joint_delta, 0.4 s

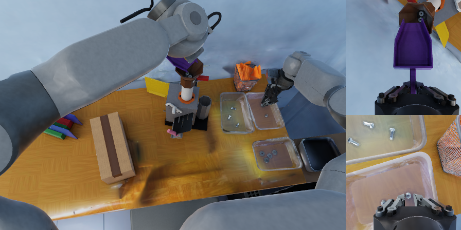R joints 35 49 -119 46 53 -2 -58, 584 -461 14, 2 6 -100, 97 -24 0, 22. L joints 98 82 -83 -86 -21 17 57, 619 -2 484, 69 3 -72, -47 78 -42, 12. Camera 103 34 990, 44 -6 -90, -13 -99 0

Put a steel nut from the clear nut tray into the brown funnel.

R501497500506501501503495 L500500500500500500500488
